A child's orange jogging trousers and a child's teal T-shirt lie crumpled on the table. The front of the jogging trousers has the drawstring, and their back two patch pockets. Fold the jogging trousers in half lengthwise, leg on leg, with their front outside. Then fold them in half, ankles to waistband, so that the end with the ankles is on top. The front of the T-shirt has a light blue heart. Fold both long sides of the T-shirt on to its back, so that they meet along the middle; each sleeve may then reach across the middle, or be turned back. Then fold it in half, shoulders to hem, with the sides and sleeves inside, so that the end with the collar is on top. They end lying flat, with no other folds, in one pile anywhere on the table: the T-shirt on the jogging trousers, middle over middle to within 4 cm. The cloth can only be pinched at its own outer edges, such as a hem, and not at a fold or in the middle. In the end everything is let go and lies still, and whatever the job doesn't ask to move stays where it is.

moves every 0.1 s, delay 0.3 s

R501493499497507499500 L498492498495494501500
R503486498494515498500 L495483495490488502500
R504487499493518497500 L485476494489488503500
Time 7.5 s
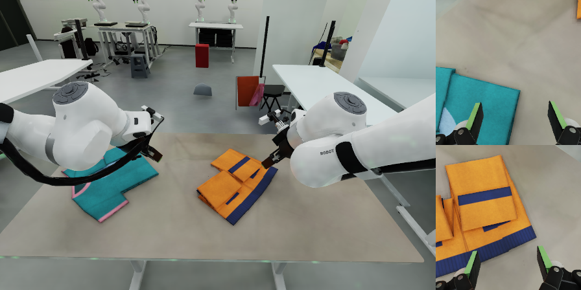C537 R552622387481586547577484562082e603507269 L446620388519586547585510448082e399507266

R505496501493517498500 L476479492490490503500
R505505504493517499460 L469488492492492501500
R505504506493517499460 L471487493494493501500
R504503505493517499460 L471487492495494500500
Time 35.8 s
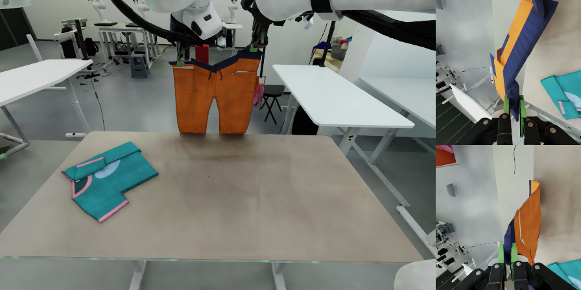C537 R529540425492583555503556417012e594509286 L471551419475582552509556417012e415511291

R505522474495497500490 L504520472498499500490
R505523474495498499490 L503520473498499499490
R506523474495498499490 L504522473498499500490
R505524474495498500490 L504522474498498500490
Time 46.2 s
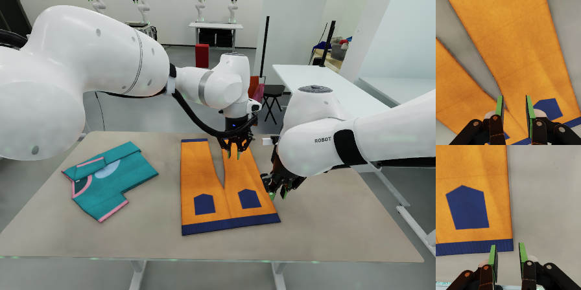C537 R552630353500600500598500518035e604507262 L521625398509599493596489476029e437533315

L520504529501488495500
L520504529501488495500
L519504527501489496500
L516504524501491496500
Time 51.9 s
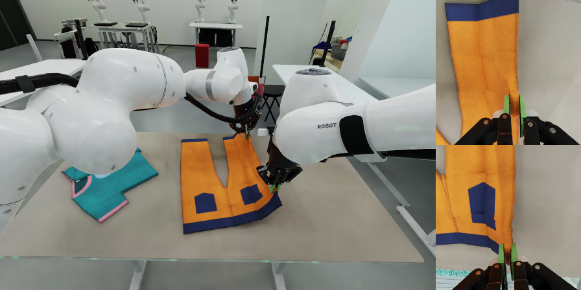C537 R543616352500600501598500518012e605508259 L532618424531595506593468517011e441545324

R471482495 L470488493501500493490
R469486495499500499490 L468491492501500493490
R469488494500500498490 L467493492501501493490
R469492495 L468499492502501493490
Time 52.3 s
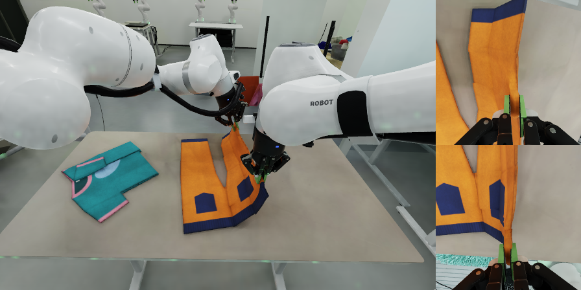C537 R531607349500600501598500518012e603507259 L519610422539592507590460516011e430531318

R469494495500500497490 L469502492502500492490
R470497495500500497490 L468506493502500492490
R468499496500500496490 L468508493501500492490
R470503496501501496490 L471510493501500492490
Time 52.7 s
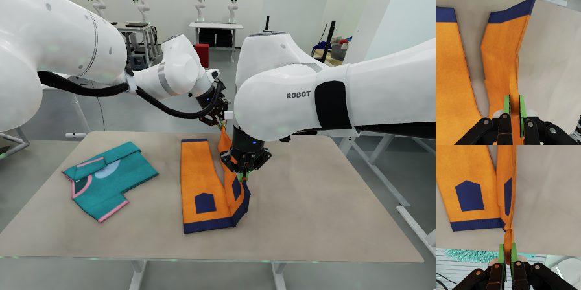C537 R518604347502600501598498519012e599507265 L505610419548587509586451515011e421523312

R471504496501501496490 L472512493502501492490
R472507496501500495490 L472513493502501491490
R473509496501500495490 L471513494502500491490
R474512497501500495490 L472514494502500491490
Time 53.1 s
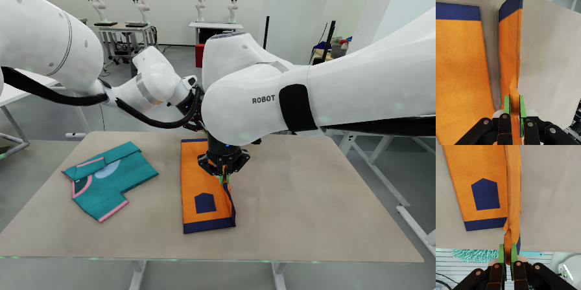C537 R506605344507600502598493518012e593508273 L492614417557582510580442514011e415518308

R475513498501500495490 L474514494502500491490
R478515498501501494490 L475516494502500491490
R479517498501501494490 L473517495502500492490
R484519499501500496490 L476517495502501494490
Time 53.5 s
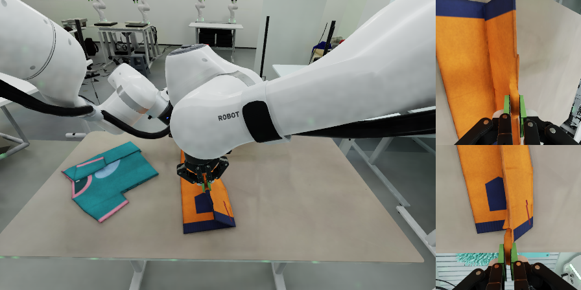C537 R495611342513599503597486519012e586510283 L480621414566574512573433514011e410517307

R487518499501500497490 L479516497502501495490
R490518500 L482517498501500497490
R491519500 L483518498
R495511501 L492509499
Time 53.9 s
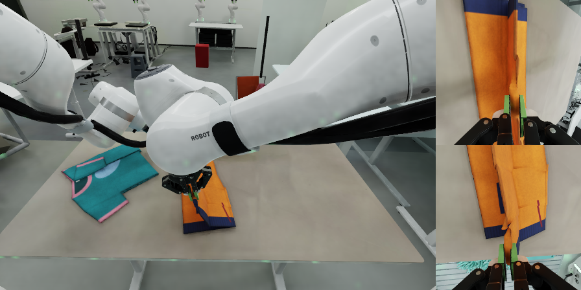C537 R488619341520598503596480518012e579514293 L469629412572568513567426512011e407517308

R499502502
R500496502501500500521 L502497501500501499521
R500497501501500499521 L500498500500500499521
R498499500500500499520 L498499500500500500521
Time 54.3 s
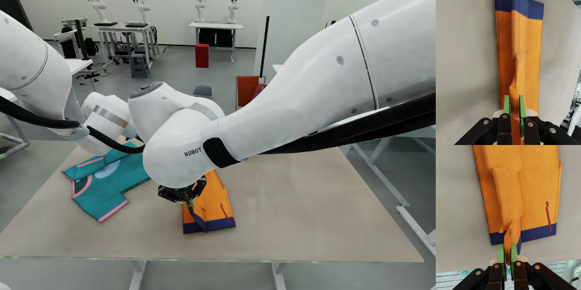C537 R486625341520598503596480518012e576516296 L465634411573567514566426512011e406518310

R496500500500500500512 L497499500501500500512
R495501500 L497499499
R495501500 L495498499
R492478499 L493476499
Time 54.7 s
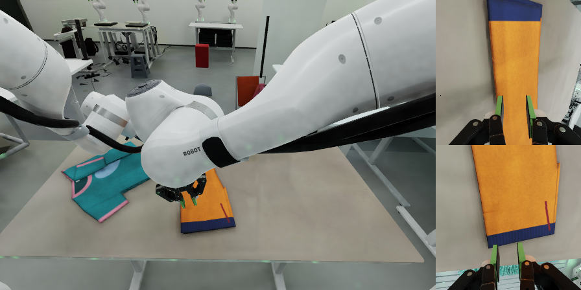C537 R485624341520598504596479518033e576516296 L464634411573567513566426512033e405518310

R491456500 L491454498
R495462499 L494462497
R499488498 L498490496
R500510500 L502510499
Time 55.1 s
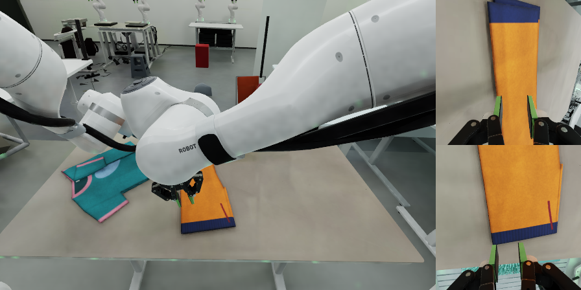C537 R482616341520598504596480518033e576516296 L461625412573566514565425511033e405517307

R499504502 L502502503
R500497501 L501495502
hold
hold
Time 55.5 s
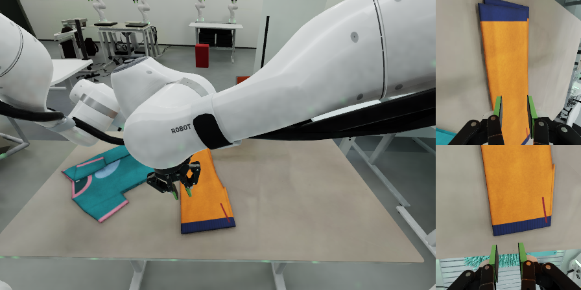C537 R482614340520598504596479518033e576515295 L461623411573567514566425511033e404515303

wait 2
R513498503501500501500 L498493500499507504500
R526496507501500502500 L496486501499514507500
R536494508502500503500 L496486508498517509506
R535495507502500504500 L499497512499516509506
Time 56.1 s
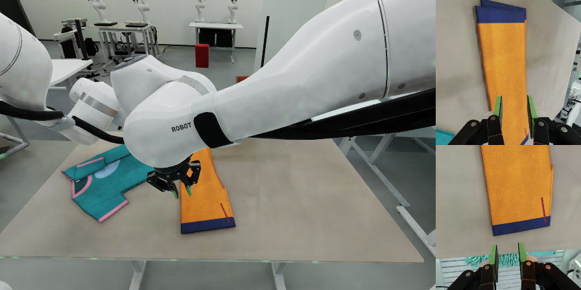C537 R483613341520598504596479518033e578514292 L461622410573568511567427509033e404515304

R532497506502499504500 L503506513500516509505
R533496507501499503500 L505504514501516509500
R533495507501500503500 L503502513501516509500
R533495507501500503500 L503504515501516509500
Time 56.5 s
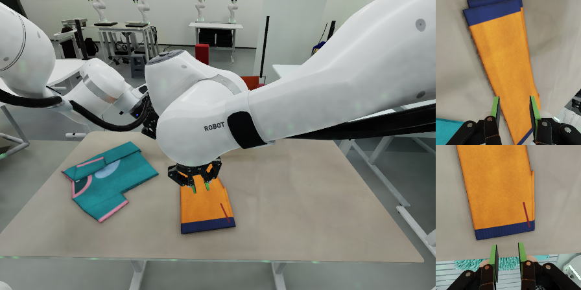C537 R497611344516598507597483518033e586510283 L461619413564577494576436491039e405518309

R533495508502499504500 L504505515502517509500
R533495507502499504500 L504505515502517509500
R532495507502500504500 L504505515503516508500
R533496507501500503500 L503505515504516508500
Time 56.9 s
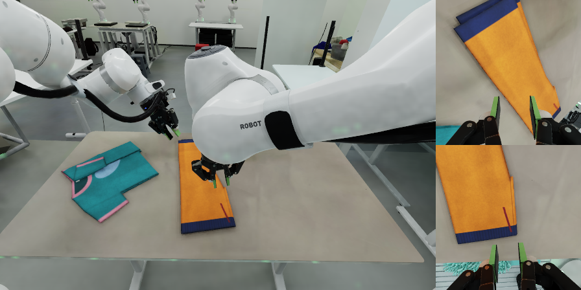C537 R511609348513599509597486518033e594507273 L462620418551585483579447471039e407524318

R532495507501500503500 L503505515504516508500
R532495507501500503500 L504505515504516508500
R532495507502499503500 L505505516505516507500
R533496507502499504500 L504506515506517507500
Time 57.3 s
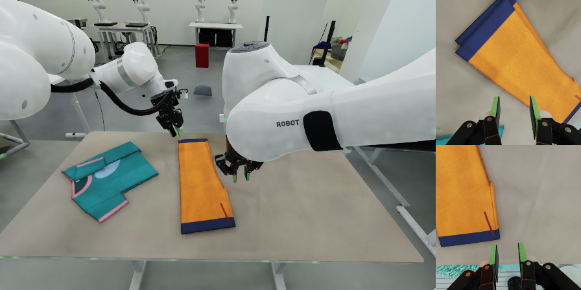C537 R524607351509599511598490517033e600507263 L464622423535591477575458450039e411531326

R533495508502500504500 L504505514506517506500
R533495507501500504500 L504504515506516506500
R531495507501500503500 L504505516506516505500
R532495507502500503500 L504505515507516505500
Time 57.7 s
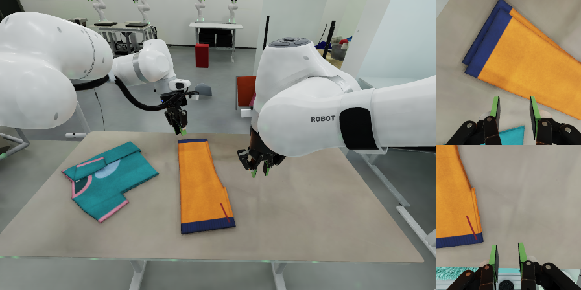C537 R538605355504599513598493517033e606508255 L466624428520595478564470429039e416538331

R532495508502499503500 L505505514507516505500
R530495506502499503500 L504505513507514504500
R519497505 L503504510505509503500
R514498503 L501504508504508502500
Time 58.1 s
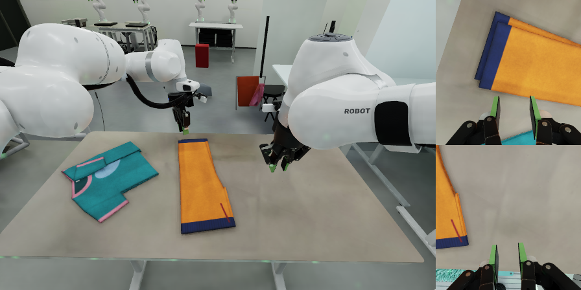C537 R551603358501599515598497517033e610510249 L468626434509598484547482414039e420543334

R513498503501500501500 L501503508504508501500
R517497504 L502503508504507501500
R513497503501500502500 L502504506503506501500
R509499502 L501503504502505501500
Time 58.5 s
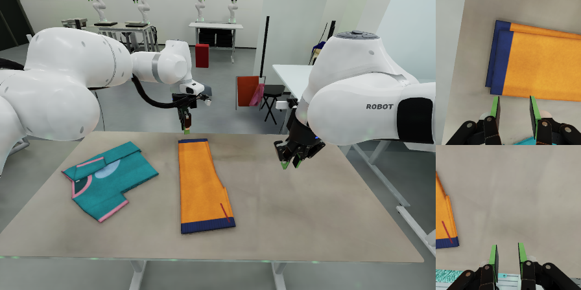C537 R558602360499599516598498517033e612511246 L469626437504599490536489407039e422544334

R506499501 L501502503502503501500
R503499500 L501503505503505501500
L502504507504507501500
L503504507504508501500
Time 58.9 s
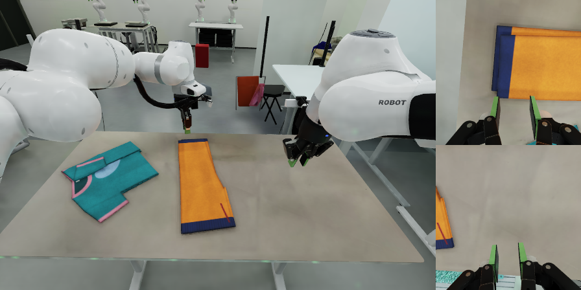C537 R562601361497599517599500517033e613512244 L469627439502600493529493405039e423544334

L502503507504508501500
L501502505503505500500
L500502502
hold
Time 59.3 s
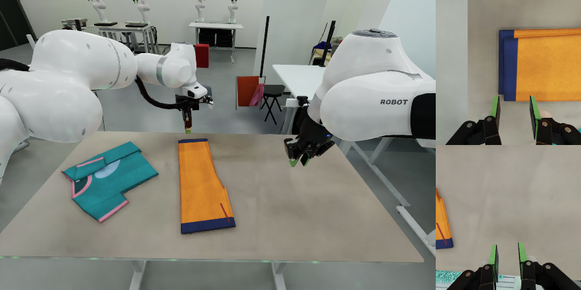C537 R563601361497598517598500517033e613512244 L470628441500600498519498402039e423544333

hold
hold
hold
L500512504
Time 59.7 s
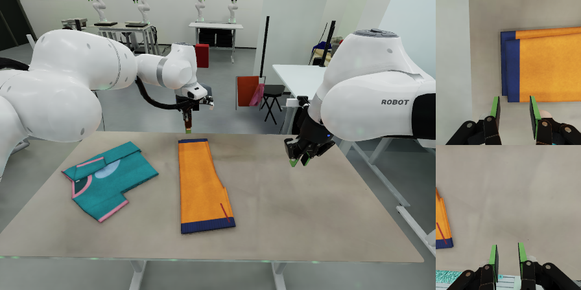C537 R563601361497598517598500517033e614512244 L470628442500600500517500402039e424545334

L500521507
L501520508
L501514507500501500500
L500509505
L499513504
L500511505
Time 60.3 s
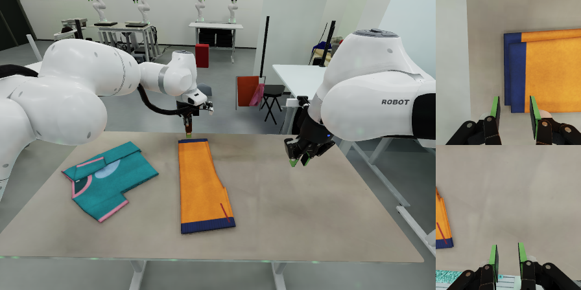C537 R563601361497598517598500517033e614512244 L470635444501600500517500401039e424548336

L500507503
L500506502
L500507501
L500507502
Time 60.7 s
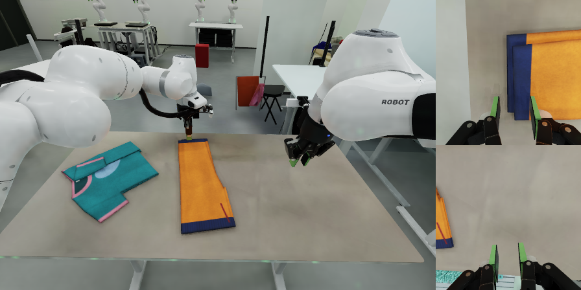C537 R563601361497598517598500517033e614512244 L470639445501600499517499401039e424550337

L500507501
L500507501
L500505501
hold
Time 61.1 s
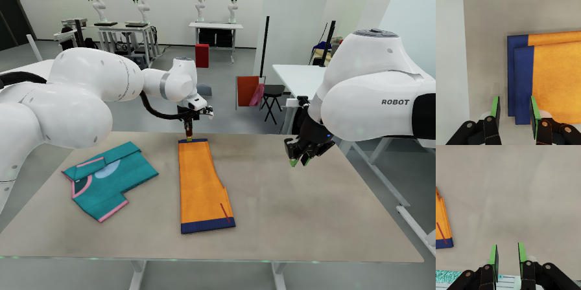C537 R563601361497598517598500517033e614512244 L470642445501600499517499401039e424551337

L499500501500501501460
L499500501500501501460
L500500500500500500463
L500501501500500500473
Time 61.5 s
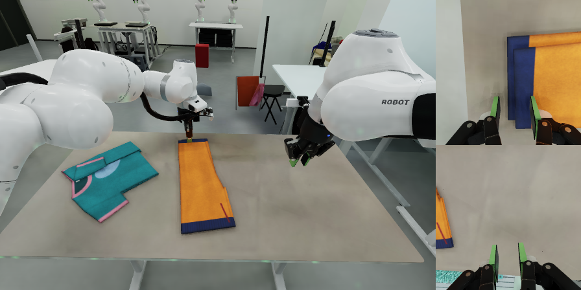C537 R563601361497598517598500517033e614512244 L470643445501600499516499401036e425552338

L500502500500500500483
L501502499500500500487
L501502499500500500488
L501501499500500500488
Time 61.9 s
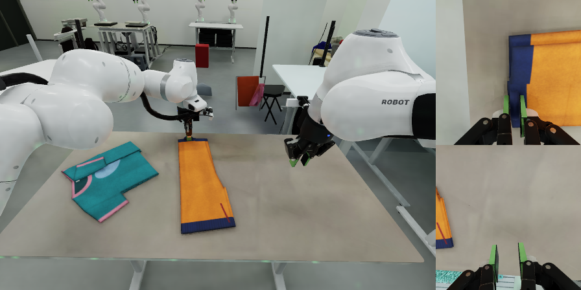C537 R563601361497598517598500517033e614512244 L470643445500600500516499401012e425552338

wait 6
L501480498503500501490
L501458497506500501490
L500441492508500501490
L498443489507500501490
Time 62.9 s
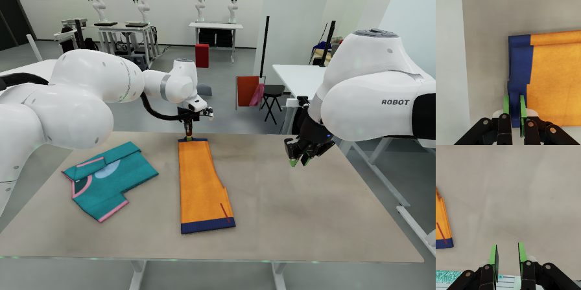C537 R563601361497598517598500517033e614512244 L470642445500600500516500401012e424548336

L499454484507500502490
L502455479508500502490
L503455470508500502490
L502457467508499501490
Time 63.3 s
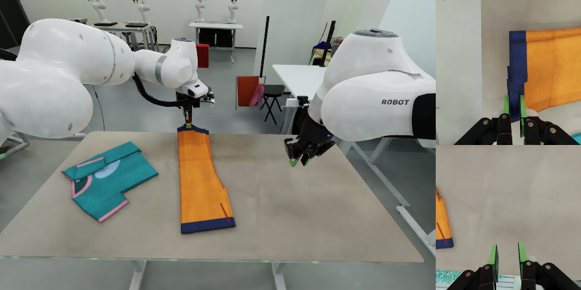C537 R563601361497598517598500517033e614512244 L471619442499599511516511402012e422535326

L502465466508499501490
L503468465508500501490
L503474466506500501490
L503478469505500501490
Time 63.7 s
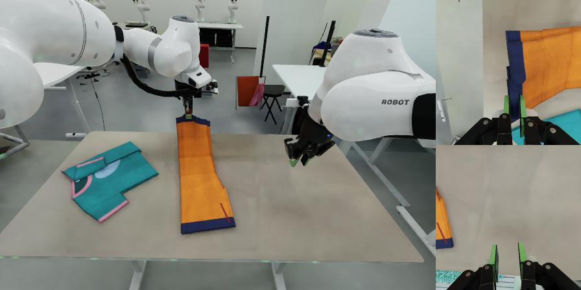C537 R563601361497598517598500517033e614512244 L474602429497598522516522404012e419522311

L502483472505500501490
L503484471506500501490
L503485468506500501490
L503487468505500501490
